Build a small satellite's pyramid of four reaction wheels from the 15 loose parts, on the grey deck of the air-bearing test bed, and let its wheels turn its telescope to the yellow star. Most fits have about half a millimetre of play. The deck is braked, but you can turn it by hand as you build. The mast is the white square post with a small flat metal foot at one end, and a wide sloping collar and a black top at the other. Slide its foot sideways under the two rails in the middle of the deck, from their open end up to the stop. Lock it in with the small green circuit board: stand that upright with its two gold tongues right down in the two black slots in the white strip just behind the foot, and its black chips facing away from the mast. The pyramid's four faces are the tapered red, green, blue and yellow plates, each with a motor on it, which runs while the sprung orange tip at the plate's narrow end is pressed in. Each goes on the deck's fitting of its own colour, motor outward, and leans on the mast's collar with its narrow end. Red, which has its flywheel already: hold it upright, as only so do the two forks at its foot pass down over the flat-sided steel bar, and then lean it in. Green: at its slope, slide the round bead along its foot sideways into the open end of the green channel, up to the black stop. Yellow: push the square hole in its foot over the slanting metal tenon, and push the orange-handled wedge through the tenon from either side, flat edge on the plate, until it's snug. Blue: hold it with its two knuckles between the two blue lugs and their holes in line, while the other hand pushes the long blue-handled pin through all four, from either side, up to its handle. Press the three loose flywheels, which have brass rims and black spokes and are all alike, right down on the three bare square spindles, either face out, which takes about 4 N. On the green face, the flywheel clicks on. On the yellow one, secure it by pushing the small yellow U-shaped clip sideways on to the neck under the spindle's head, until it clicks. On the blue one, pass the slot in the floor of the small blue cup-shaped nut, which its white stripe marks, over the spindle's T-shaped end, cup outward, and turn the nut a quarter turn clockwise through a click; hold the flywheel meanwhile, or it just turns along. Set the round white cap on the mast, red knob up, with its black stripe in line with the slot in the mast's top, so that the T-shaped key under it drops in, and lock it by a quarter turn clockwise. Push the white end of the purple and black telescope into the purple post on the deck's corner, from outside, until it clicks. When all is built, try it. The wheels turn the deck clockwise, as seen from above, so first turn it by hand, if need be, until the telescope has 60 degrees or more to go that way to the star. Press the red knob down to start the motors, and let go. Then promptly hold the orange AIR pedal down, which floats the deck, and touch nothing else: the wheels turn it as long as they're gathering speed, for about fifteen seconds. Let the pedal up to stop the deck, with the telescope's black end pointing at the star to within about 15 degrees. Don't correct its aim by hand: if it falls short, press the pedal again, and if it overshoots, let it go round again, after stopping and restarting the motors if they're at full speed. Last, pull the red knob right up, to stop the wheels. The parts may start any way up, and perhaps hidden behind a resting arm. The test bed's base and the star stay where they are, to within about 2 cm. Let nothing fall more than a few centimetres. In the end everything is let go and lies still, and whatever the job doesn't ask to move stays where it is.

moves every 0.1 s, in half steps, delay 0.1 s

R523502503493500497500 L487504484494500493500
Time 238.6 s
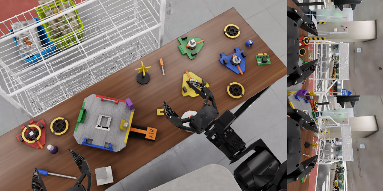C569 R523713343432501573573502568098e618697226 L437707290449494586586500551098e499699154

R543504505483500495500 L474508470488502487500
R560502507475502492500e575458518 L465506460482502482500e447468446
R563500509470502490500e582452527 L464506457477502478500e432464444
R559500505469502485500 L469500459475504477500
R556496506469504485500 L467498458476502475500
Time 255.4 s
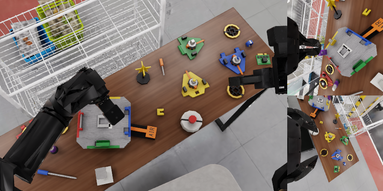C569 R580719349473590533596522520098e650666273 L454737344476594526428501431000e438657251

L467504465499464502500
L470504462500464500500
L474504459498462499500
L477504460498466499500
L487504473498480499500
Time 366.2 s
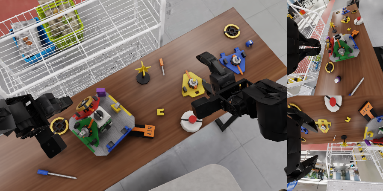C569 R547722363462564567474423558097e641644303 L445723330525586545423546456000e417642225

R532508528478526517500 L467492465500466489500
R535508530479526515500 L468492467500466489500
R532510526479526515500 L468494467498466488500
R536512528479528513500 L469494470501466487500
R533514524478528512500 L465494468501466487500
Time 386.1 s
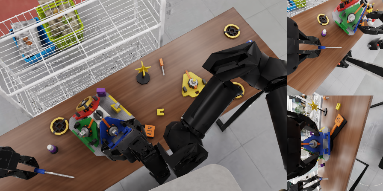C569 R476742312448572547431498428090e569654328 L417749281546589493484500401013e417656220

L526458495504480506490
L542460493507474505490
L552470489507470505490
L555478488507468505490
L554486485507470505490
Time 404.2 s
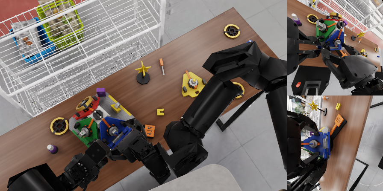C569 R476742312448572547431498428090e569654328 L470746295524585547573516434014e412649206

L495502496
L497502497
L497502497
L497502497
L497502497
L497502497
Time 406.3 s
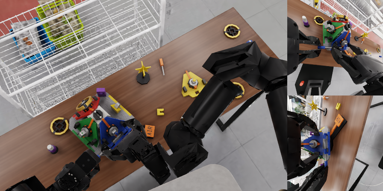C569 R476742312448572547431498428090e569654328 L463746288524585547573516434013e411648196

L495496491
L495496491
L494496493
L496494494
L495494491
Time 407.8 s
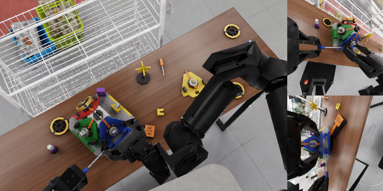C569 R476742312448572547431498428090e569654328 L454747278523585546573516434013e413646182

L502492501
L500492504
L497492501
L496492500
L497492501
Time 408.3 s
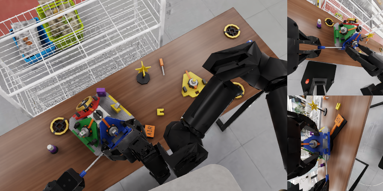C569 R476742312448572547431498428090e569654328 L452747276524586546573515434014e414646179

L497492501505502498490
L497494501
L500494504
L501494507
L503494510
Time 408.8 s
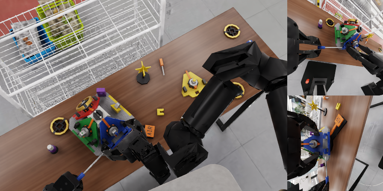C569 R476742312448572547431498428090e569654328 L452747274525585547573515434014e414646176

L503494510
L503494510
L501496507
L500498504
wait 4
L499498502498500506490
L498498504494500508490
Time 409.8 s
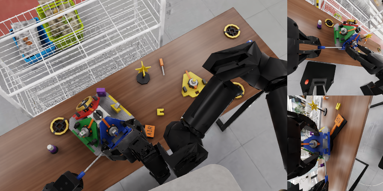C569 R476742312448572547431498428090e569654328 L451746275524585547573516434014e414646176

L506494507495500507490
L505494509
L507496505
hold
hold
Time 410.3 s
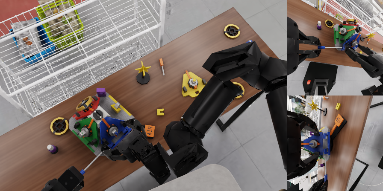C569 R476742312448572547431498428090e569654328 L452746277520587545573518434014e413646181

hold
L506498502497500501490
R500502500 L508498507
L510498513
L509500510
L507500509
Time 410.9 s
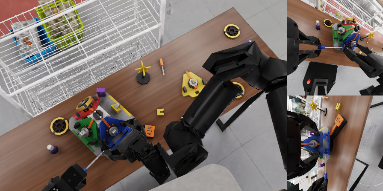C569 R476742312448572547431498428090e569654328 L454746278520587545572517433014e412646184

L507500509
L507502509
L507502509
L502500505
hold
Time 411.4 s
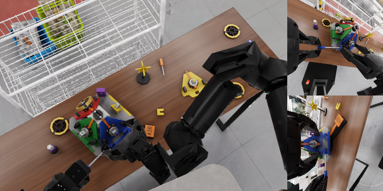C569 R476742312448572547431498428090e569654328 L456746280520587545572517433014e412646187

hold
hold
L506502507
L513502512501500498490
L518500520
L521500524
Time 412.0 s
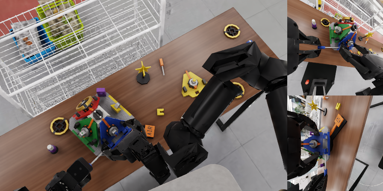C569 R476742312448572547431498428090e569654328 L457746282520587544573517433014e412646190

L528496531
L528496531
L522500524
L522500524
L519500521
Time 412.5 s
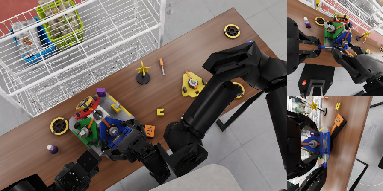C569 R476742312448572547431498428090e569654328 L463746288521587545573517433014e411647199

L515500517
L514500514
L514500514
L514500514
L514500514
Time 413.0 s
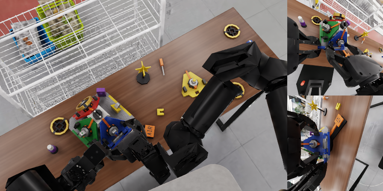C569 R476742312448572547431498428090e569654328 L467746292521587545573517433014e412648205

L509500510
L509500510
L511500511
L513500512
L514498514
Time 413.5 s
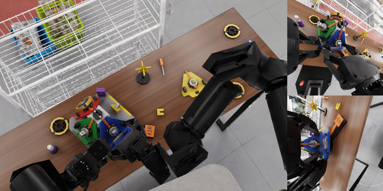C569 R476742312448572547431498428090e569654328 L469746294520587544573517433013e413649209

L513498512
L511498511
L509496510
L509496510
L509496510
L509496510
L509496510
L509496510
L509496510
L509496510
L509496510
L509496510
L509496510
L513496512
L515498515505504498490
L515496515505504498490
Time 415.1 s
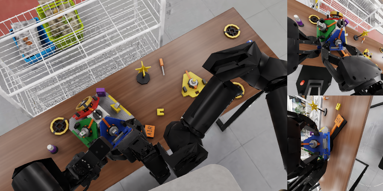C569 R476742312449572547431498428090e569654328 L469746295520588544573517433014e413649210

L510496508
L506498502
L506498502
L506498502
L505498504
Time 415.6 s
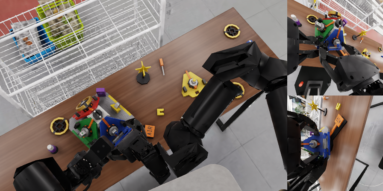C569 R476742312448572547431498428090e569654328 L470746296521587545572517433013e413649211

L506498502
L506496502
L506496502
L506498502
L506498502
L506498502
L506498502
L502498501
L497498497
L494498493
L493500491503502499490
L495500491
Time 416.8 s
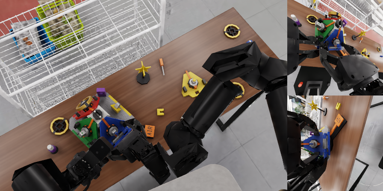C569 R476742312448572547431497428090e569654328 L470746296522586546572518433013e413649209

L497500492
L496502494
L496502494
L496502494
L496502494
L496502494
L496502494
L498502495
L498502495
L496502494
L496502494
L498502495
L499500497500500500490
L502498501503502499490
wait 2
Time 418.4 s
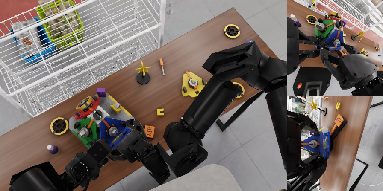C569 R476742312448572547431497427090e569654328 L470746296523585547571518432013e412649207

hold
hold
L502498501500500500514
L502498501500500500514
L501498503500500500512
L494506498500500500505
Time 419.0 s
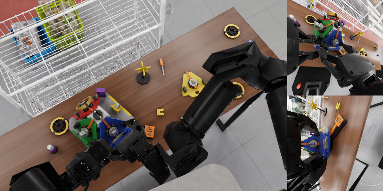C569 R476742312448572547431498427090e569654328 L471745296524585548571518432023e412649207

L494506498
L494506498
L496504498
hold
L496492494
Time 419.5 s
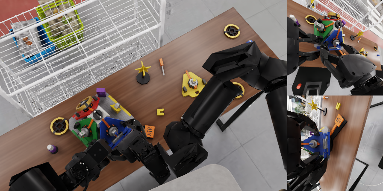C569 R476742312448572547431498427090e569654328 L470745296524584548571518432026e412649206

L494482489
L488462482500498500500
L485448479
L466446488502488501500
L451450493501476498500
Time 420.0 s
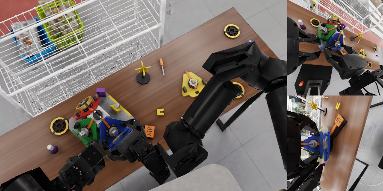C569 R476742312448572547431498427090e569654328 L467738292523585547573517434026e411646200

L458462498503480499500
L454466503503476499500
L446468500501468498500
L435468506504462500500
L437472506505462498500
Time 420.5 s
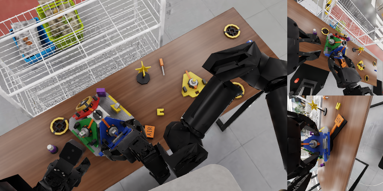C569 R476742312448572547431498427090e569654328 L454730290512585552587516454026e411642192

R500500500502500501514 L442476504506464496500
R500500500502500501508 L443476507508464497500
R507490494500500500507 L446478506508464497500
R510478487 L446480506508464497500
R518458477498500504500 L444482505509464495500
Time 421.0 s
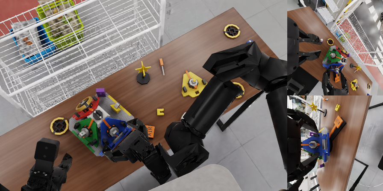C569 R478742311449572547431498428096e570654328 L440724291496582557598514486026e412642184

R525444471498502506500 L445482503509464495500
R536450491492512510488 L445484503509466495500
R546462515486520514488 L448484505510468496500
R538476518487516512490 L462488502508478497500
R533488524487518512495 L463488500509478495500
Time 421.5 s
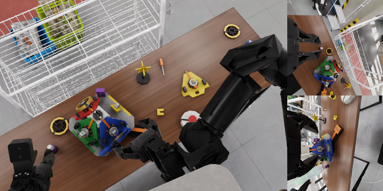C569 R488733311451573548424490436089e580652329 L427720292483578560598510516026e413642179

R539496537484524513500 L449484503510472496500
R531498530489518511500 L458488502508478497500
R530496532488518513500 L454486503510478496500
R538498539482524517500 L436480502513470495500
R525498528489518511500 L453488498508480497500
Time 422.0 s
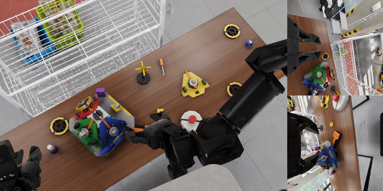C569 R498733321453574548415476454086e595652328 L416717293473574562593503537026e414642175

R522496524489518511500 L461490501507486499500
R529494534485526515500 L449486503510484497500
R540496545484532517500 L461490501507488499500
R538496539483530519500 L485496500
R536496539482530518500
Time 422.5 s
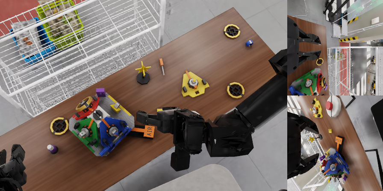C569 R508734330456576548410462479086e608653324 L406714293467570563588499548026e415642172

R535494540484532517500
R531492541486532518500
R532496537484530517500
R517492522492516510500
R511490520496516509500
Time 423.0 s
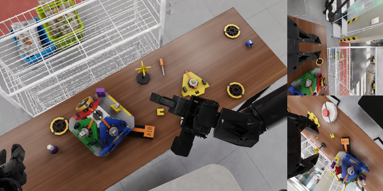C569 R518735340460578548414450511086e619653320 L406714293467570563588498548026e415642172

R513492521493520512500
R516494524493518512500
R507490516497510507500
R504492512497508507500
R504492512497508507500
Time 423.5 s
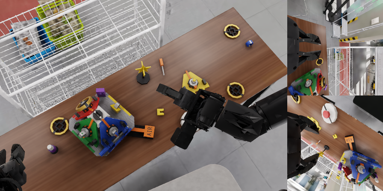C569 R523736344462579548420446526086e622653318 L406714293466570563587498548026e415642172

R505492515498510506500
R502490512497510507500
R502490512499508508500
R504492512500508506500
R502492512498506506500
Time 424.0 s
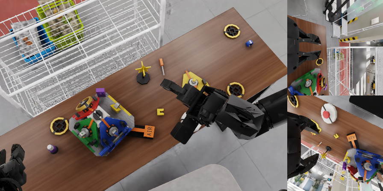C569 R525736347463579549425444535086e624653316 L406714293466570563587498548026e415642172

R497490507
R493490506
R493492501
R492492503
R492492503
R492492503
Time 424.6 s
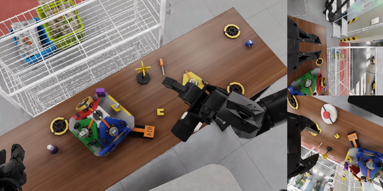C569 R526736348463580548427443537086e625653316 L406714293466570563587498548026e415642172

R493494501
R496496500
R496498498
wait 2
R515500515495514507500
R531502530488528513500
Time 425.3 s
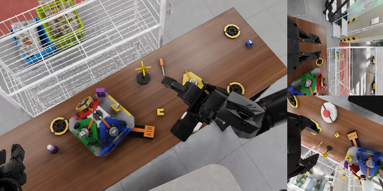C569 R526735349462579549428442538086e625653316 L406714293466570563587498548026e415642172

R541502538486534514500
R538500539488534514500
R539500542488534514500
R541502543488534514500
R540500545489536515500
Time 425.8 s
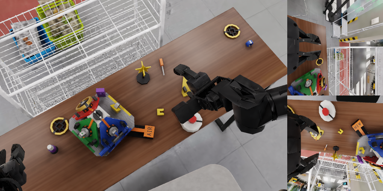C569 R534736357466581549451441564086e629652313 L406714293466570563587498548026e415642172

R541500543488536514500
R542500541488534513500
R543500543490534513500
R541502543489536515500
R542500545489536515500
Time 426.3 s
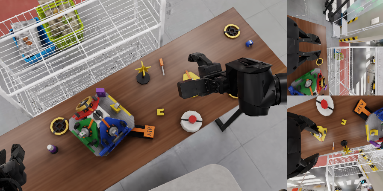C569 R544737366470582549482445581086e632650311 L406714293466570563587498548026e415642172

R543500543490536513500
R543502543490536513500
R541502543490534513500
R545502544492536514500
R545502544492536514500
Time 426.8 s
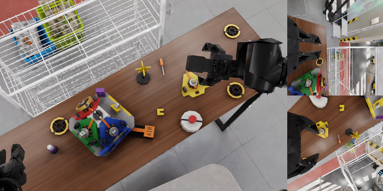C569 R553738375475583549516453587086e633649310 L406714293466570563587498548026e415642172

R546502545490536513500
R546502545492536514500
R548502546492536514500
R551504545492536514500
R549502548494538515500
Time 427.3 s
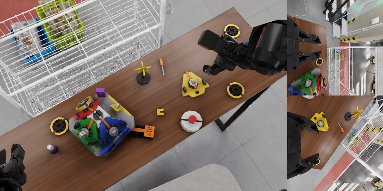C569 R563739385479584549548465580086e634648309 L406714293466570563587498548026e415642172

R550506547492538514500
R550506547492536514500
R547506548494536515500
R549506548494538515500
R551508549494536515500
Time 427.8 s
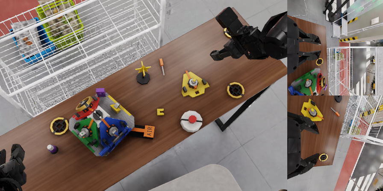C569 R575740396484585550576479561086e634649310 L406714293466570563587498548026e415642172

R554508552494536515500
R556510553494536515500
R555510555495534513500
R536506539499522508500
R528514531499520508500
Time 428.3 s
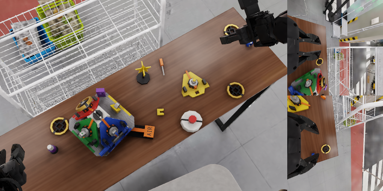C569 R588742409488586549593492537086e630652312 L406714293466570563587498548026e415642172

R526524530496520509500
R529526529497518507500
R521516524500514506500
R512516518500510504500
R505516515498508504500
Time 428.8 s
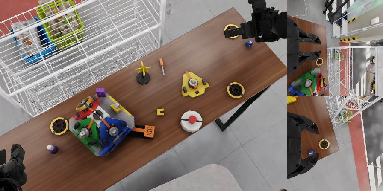C569 R593747415490586550597498523086e626656314 L406714293466570563587498548026e415642172

R500516511498506504500
R503512510
R503512508499504502500
R501512507
R501512509499504502500
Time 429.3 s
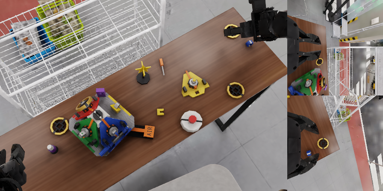C569 R594751417490586549598500519086e623658316 L406714293466570563587498548026e415642172

R501510507
R500504504
hold
hold
hold
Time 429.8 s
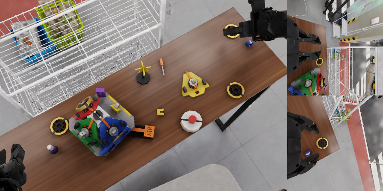C569 R594753418491587549599501517086e621660317 L406714293466570563587498548026e415642172

hold
R495516511
R492534520502500501500
R492536520
R498530516
R500520515
R499518513
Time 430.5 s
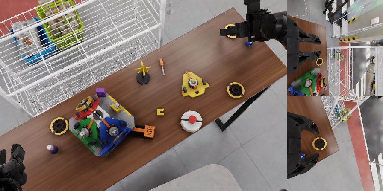C569 R593760423490586550598501518086e613663319 L406714293466570563587498548026e415642172

R501508509500500500462
R499502502500500500462
R502500501500500500467
R502500501500500500484
R503500499501500498485
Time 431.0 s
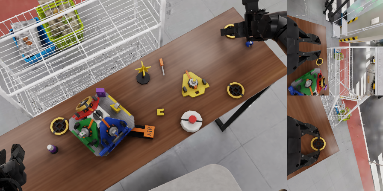C569 R592761424490586550598501518064e610664320 L406714293466570563587498548026e415642172

R501500498501500498484
hold
R504484500
R503466499
R502452505
